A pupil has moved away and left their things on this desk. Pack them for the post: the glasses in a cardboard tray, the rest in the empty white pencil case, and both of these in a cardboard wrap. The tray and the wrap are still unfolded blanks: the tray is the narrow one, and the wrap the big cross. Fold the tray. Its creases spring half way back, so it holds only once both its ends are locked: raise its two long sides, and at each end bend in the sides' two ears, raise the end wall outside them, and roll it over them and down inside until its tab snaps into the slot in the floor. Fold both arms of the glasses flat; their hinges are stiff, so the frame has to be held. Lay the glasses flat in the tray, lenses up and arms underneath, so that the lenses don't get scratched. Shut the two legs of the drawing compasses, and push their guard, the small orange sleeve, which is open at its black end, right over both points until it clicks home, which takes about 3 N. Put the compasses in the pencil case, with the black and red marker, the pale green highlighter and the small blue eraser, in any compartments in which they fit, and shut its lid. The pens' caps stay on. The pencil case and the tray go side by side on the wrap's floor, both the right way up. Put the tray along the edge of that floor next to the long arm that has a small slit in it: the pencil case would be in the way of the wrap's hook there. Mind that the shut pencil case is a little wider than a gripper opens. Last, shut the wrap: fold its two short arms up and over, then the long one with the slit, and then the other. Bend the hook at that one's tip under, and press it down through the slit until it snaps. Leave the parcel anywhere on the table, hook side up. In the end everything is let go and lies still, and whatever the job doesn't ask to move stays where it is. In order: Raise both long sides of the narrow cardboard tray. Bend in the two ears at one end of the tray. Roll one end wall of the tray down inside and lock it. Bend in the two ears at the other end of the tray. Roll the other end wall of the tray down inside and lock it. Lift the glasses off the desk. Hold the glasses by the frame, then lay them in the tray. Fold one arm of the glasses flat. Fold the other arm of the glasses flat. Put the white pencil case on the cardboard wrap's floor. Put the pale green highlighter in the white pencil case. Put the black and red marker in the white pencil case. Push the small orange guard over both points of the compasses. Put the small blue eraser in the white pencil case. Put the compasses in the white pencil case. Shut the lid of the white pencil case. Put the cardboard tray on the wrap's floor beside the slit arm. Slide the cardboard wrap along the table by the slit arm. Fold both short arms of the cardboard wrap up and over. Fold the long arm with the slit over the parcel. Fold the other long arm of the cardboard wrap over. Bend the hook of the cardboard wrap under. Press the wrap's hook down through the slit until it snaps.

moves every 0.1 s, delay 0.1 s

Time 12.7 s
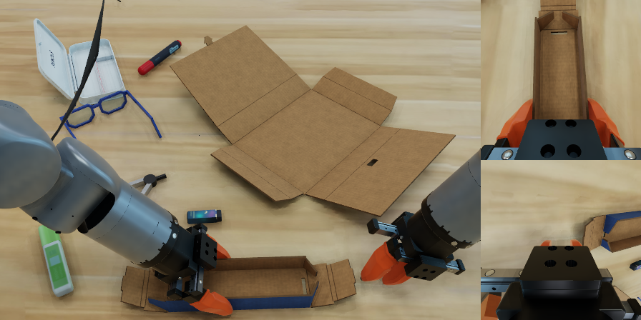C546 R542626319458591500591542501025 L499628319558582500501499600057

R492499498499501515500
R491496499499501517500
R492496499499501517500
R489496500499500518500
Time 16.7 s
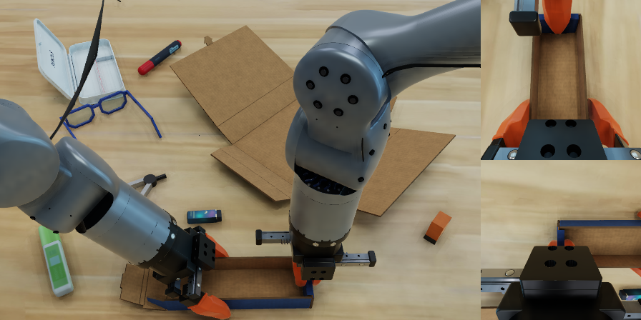C546 R522627319499600500600501500009 L498628318557582500501500600067

L495494503500500500505
L489497503501499501500
L485499502
L485499501500499501500
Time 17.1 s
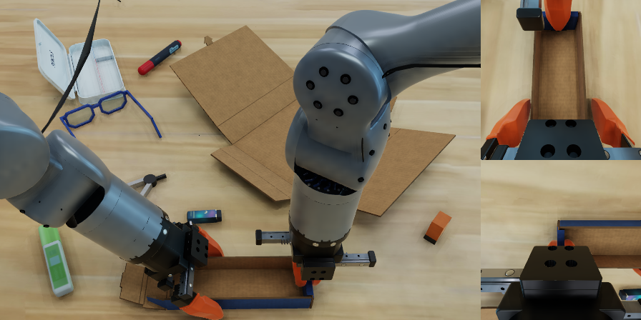C546 R522627319499600500600501500009 L495627318556583500501500600072

L485499502500499502500
L485499502
L485499502501499501500
L485499502500499502500
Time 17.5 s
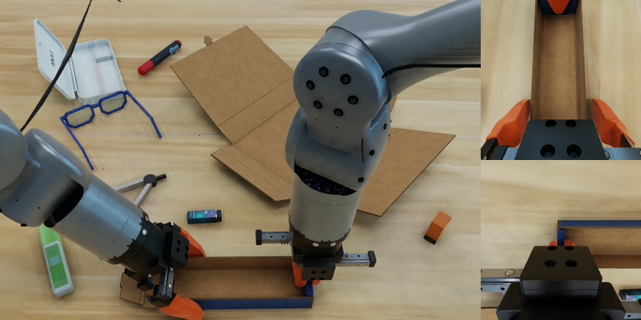C546 R522627319499600500600501500009 L488627318554584500500500600072

L485499502
L486499503
L485500501
L485499501
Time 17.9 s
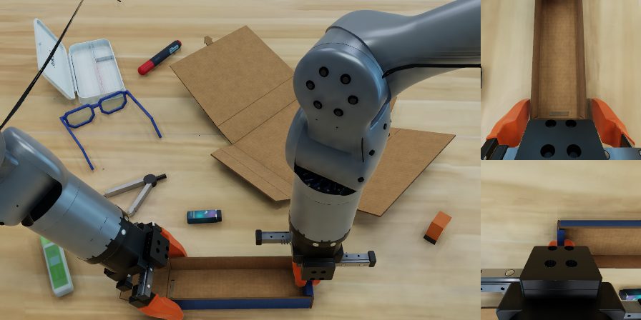C546 R522627319499600500600501500009 L483627318553585500500500600072

L486499502
L486500502
L488500502
L494499502500499500460
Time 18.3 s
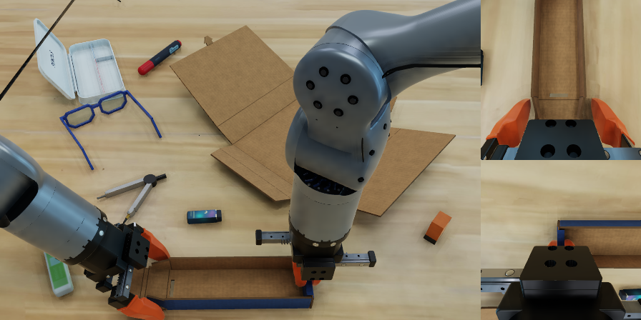C546 R522627319499600500600501500009 L477627318553585500500500600072

L498499502501500499460
L499499501501500499460
L500499502500500500471
L500499502500500500484
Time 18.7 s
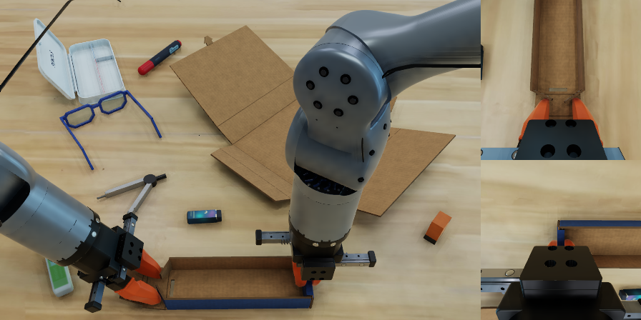C546 R522627319499600500600501500009 L476627318553585500500500600016

L501499503501499500494
hold
hold
hold
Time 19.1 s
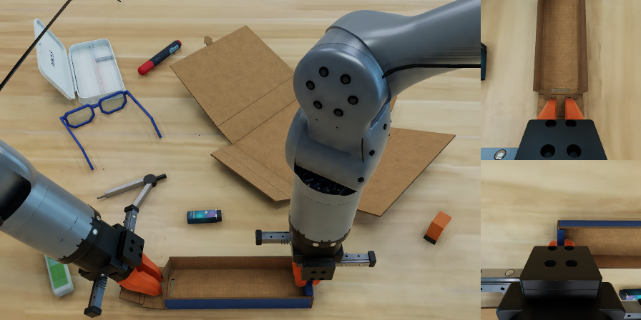C546 R522627319499600500600501500009 L476627319553585501499499600010

L500500499500500500516
L500500499500500500516
L500500500500500500509
hold
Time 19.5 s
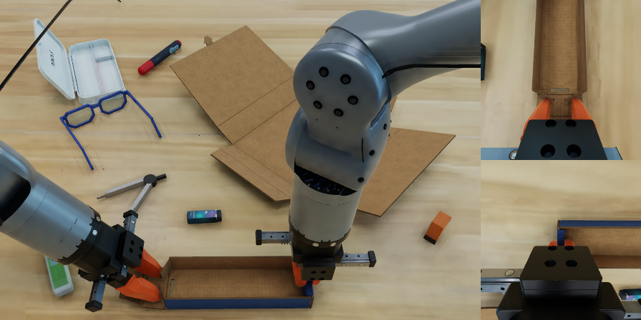C546 R522627319499600500600501500009 L476627318553585501499499600025

hold
hold
L497497500496493500500
L495494500493487501500
L493492501492484501500
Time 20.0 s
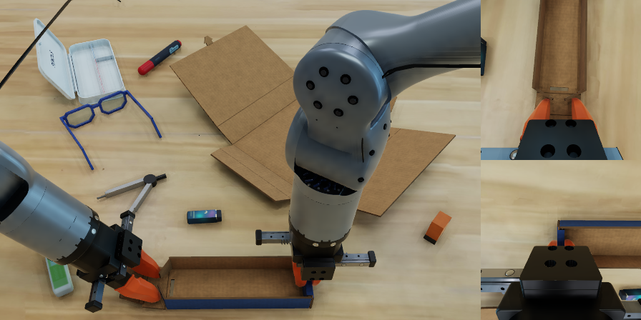C546 R522627319499600500600501500009 L475626318552585501489505599025

L494492502492484501500
L494492502493484502500
L494492502493484502500
L495492501493485501500
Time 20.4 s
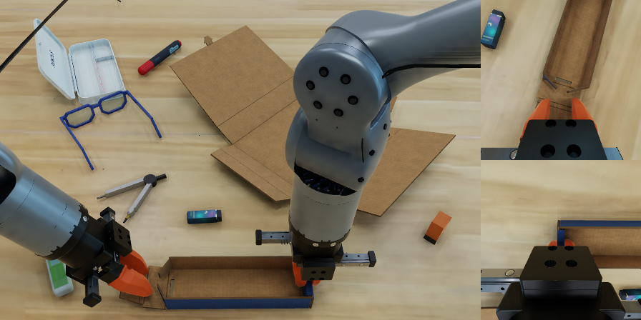C546 R522627319499600500600501500009 L472623318549587503465516592025

L494492501493485501500
L493493501492484501500
L493494502492484501500
L493495503493484501500
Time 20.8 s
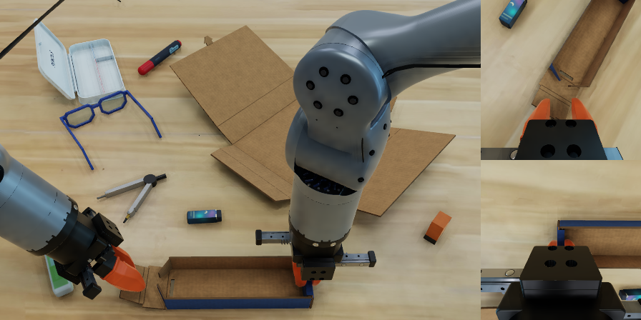C546 R522627319499600500600501500009 L469621318547588503445526579025

L493495502493484501500
L493496501492484501500
L492497502492484501500
L492499502492484502500
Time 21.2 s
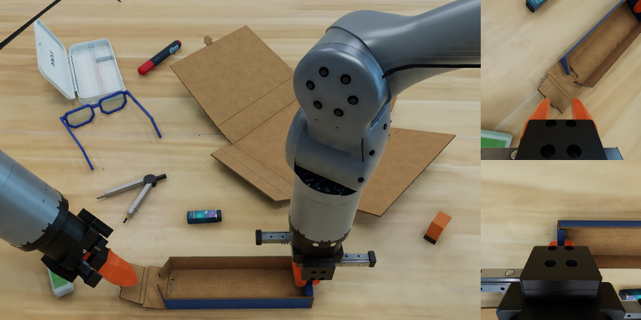C546 R522627319499600500600501500009 L466619317544590503427533560025

L492499502492484502500
L491500502493484501500
L490501502493484501500
L490503500492484502500
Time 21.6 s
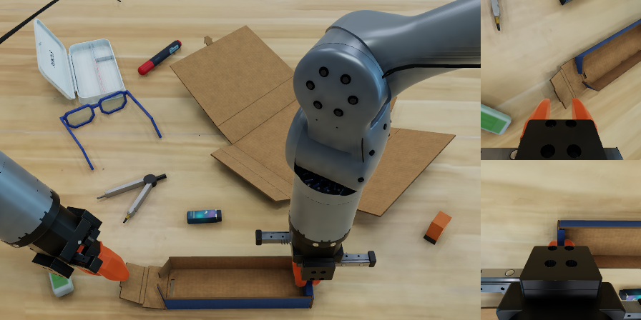C546 R522627319499600500600501500009 L463619318542591503416537540025

L490503500492484502500
L491503501492484501500
L491504501492484501500
L493509500493488501500
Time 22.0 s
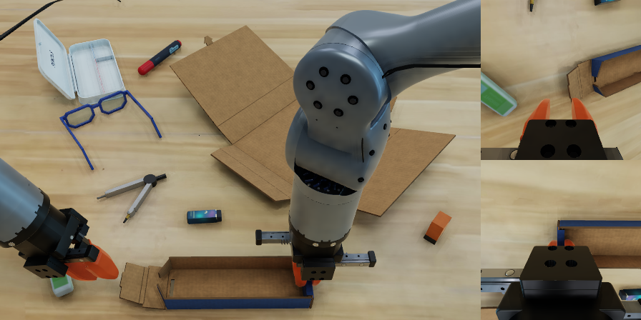C546 R522627319499600500600501500009 L459620318539592502408538511025

L494513500495492501500
L495515500496493501500
L497510499497495501500
L499508499
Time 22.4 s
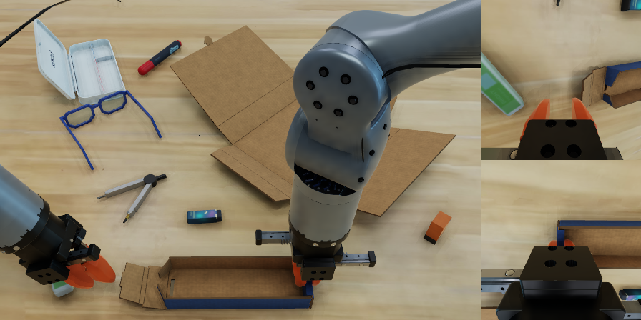C546 R522627319499600500600501500009 L458625317538593501407538500025

L502508500
L506505499500500495500
L510501499500500488500
L509498500499500484500
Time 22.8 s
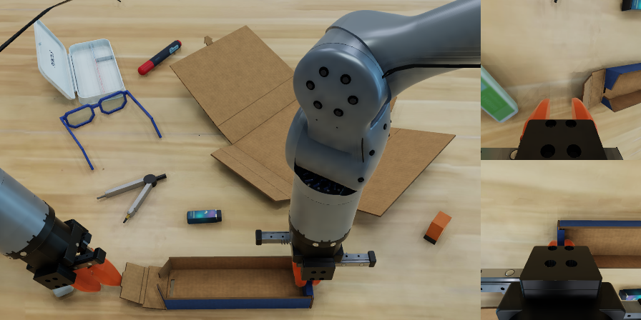C546 R522627319499600500600501500009 L461626318546589501411546501025

L508496500499499483500
L509496501500498483500
L511497500500499483500
L505500499499500490500
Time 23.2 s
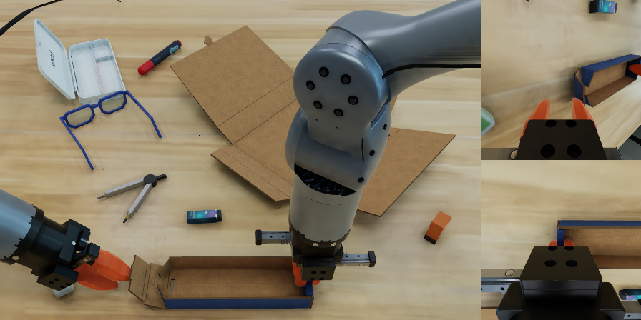C546 R522627319499600500600501500009 L467624318568573501427568501025

L505501499499499494500
L512499500499499491500
L511500498499500491500
L509501499499500496500
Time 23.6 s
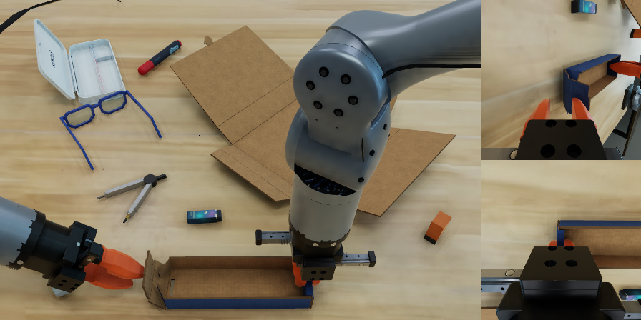C546 R522627319499600500600501500009 L471623318576564501436576501025

L511501499
L514500499
L508501499
L507500500
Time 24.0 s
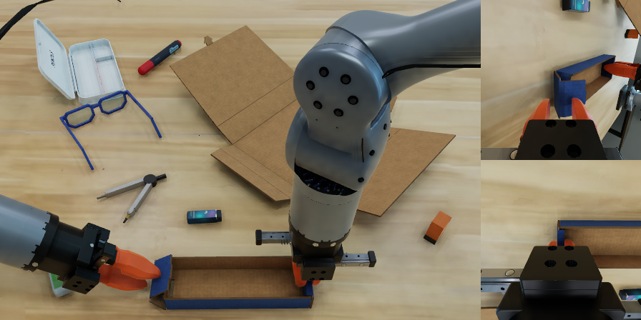C546 R522627319499600500600501500009 L475623318577564501436577500025

L509499500
L510499500
L507500500
L506500500
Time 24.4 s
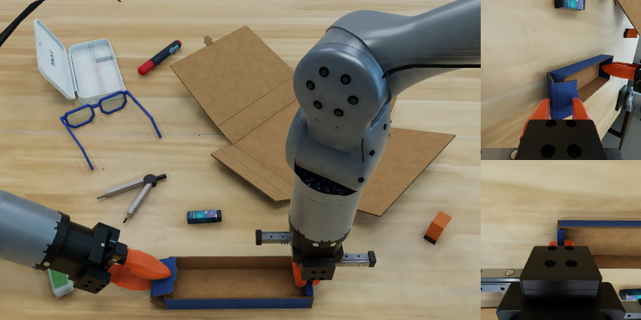C546 R522627319499600500600501500009 L477623318577564501436577500025

L507500501
L508500501
L507500500
L505501500500500508500
